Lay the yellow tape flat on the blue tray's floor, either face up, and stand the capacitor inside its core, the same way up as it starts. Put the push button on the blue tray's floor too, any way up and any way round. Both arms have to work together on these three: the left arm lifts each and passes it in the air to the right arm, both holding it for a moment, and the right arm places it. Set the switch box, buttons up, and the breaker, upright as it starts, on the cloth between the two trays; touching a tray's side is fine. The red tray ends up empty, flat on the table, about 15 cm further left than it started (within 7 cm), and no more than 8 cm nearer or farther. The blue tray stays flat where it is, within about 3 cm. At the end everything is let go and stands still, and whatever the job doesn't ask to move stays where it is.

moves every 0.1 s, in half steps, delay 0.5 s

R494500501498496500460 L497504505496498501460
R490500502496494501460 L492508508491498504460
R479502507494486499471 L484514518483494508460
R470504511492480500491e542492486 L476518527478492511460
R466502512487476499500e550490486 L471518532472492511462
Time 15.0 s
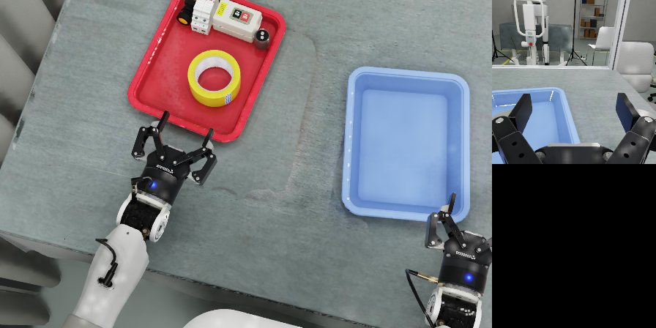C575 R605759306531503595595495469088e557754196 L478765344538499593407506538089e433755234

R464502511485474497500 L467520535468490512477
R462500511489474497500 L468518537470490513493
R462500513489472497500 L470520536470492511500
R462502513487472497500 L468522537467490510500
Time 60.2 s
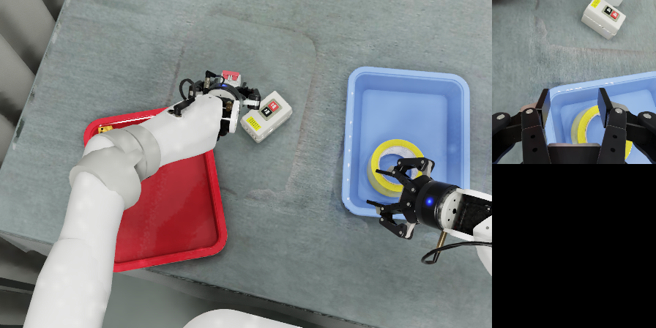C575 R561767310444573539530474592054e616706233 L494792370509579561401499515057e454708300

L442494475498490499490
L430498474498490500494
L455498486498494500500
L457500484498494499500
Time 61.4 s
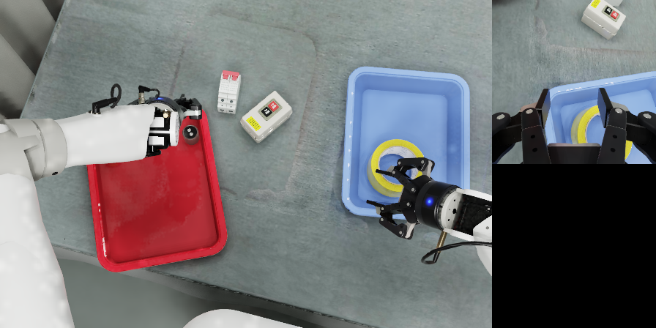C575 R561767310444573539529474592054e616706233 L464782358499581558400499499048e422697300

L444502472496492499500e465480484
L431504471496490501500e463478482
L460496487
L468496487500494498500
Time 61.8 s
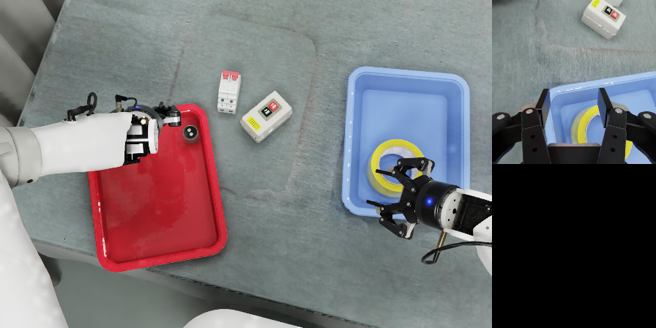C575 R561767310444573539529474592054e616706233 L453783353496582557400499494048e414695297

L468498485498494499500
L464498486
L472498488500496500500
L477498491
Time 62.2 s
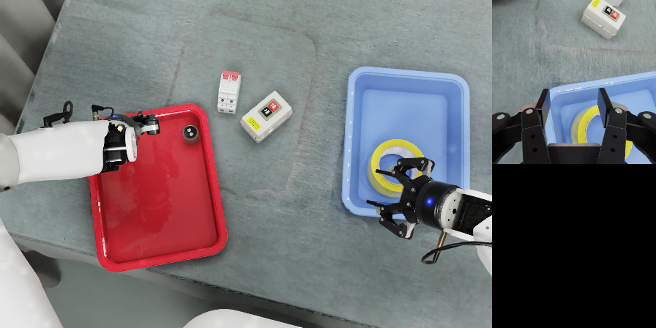C575 R561767310444573539529474592054e616706233 L443783348493583555401499489048e408693294

L484500492498498499500e496488499
L486502491e498486500
L487496497500498500500
L486496495
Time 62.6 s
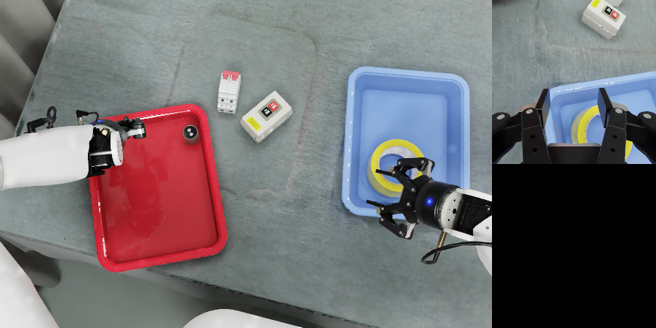C575 R561767310444573539529474592054e616706233 L437783346492584554401499485048e404691291

L486498495
L491498496
L496498499
L500498500
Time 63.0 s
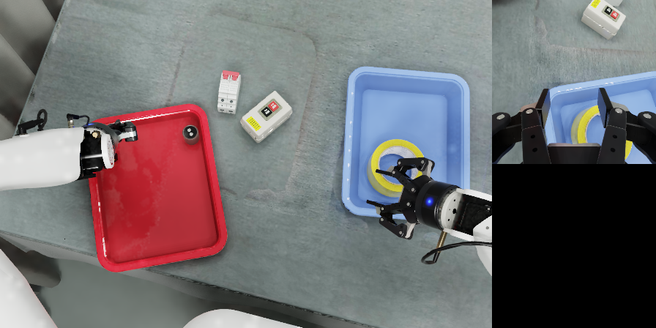C575 R561767310444573539529474592054e616706233 L433783344491584553401500484048e402690291

hold
hold
L501508494
L503516489
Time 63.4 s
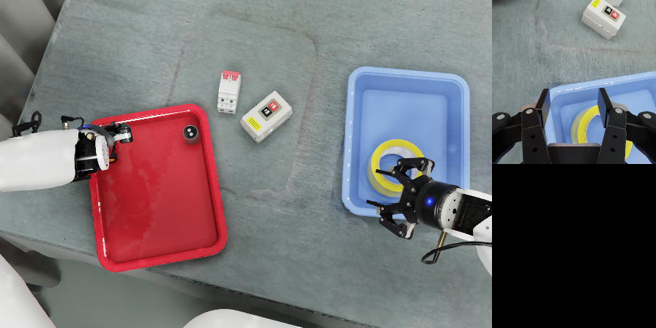C575 R561767310444573539529474592054e616706233 L431783343490585553401499483048e401689290

L506540476500498500500
L511554470
L509566469
L506566476
L504554485
L502540491
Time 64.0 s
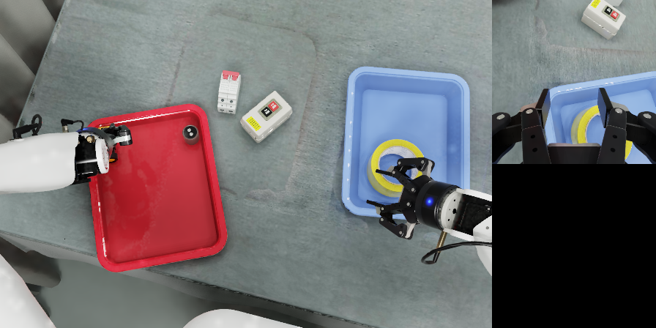C575 R561767310444573539529474592054e616706233 L431785342490584554402500483048e401691289

L501524498
L501514498
L502506500500500500460
L500504500500500500460
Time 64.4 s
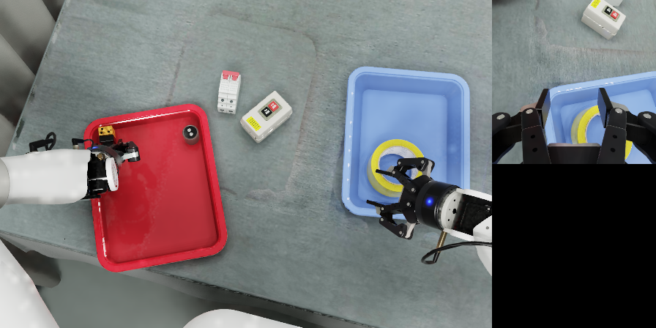C575 R561767310444573539529474592054e616706233 L433797337490584554402500482048e404699290

L500502500500500498467
L500502500500500498467
L500502498498500500467
L500490498
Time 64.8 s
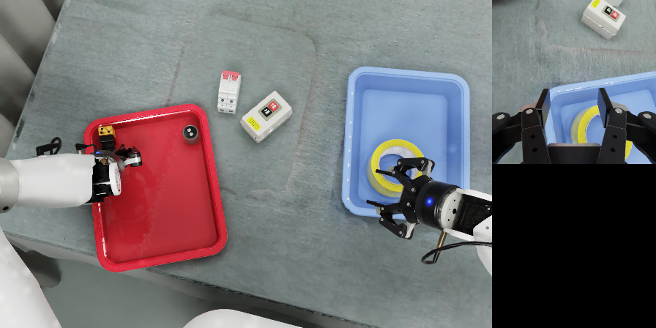C575 R561767310444573539529474592054e616706233 L433801337490584553402499482041e406702290

L500478498
L500460502
L499450502
L499454504
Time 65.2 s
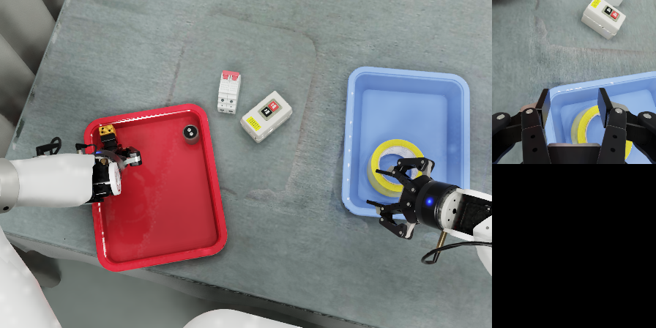C575 R561767310444573539529474592054e616706233 L433801337490584553402500482035e406702290

L499464502
L498482500
L499494502
hold
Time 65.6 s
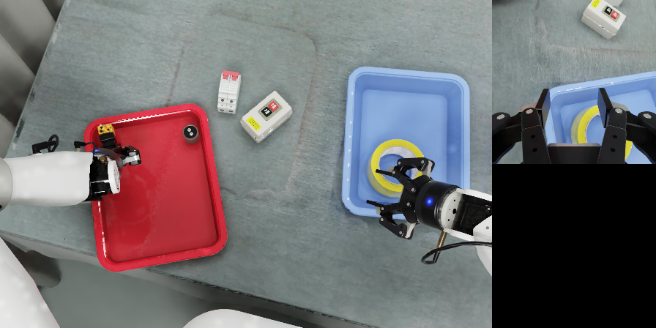C575 R561767310444573539529474592054e616706233 L433796336490585552402499483035e404699290

hold
hold
R498500500 L506498499500504500490
R496498501 L514496499500510500490
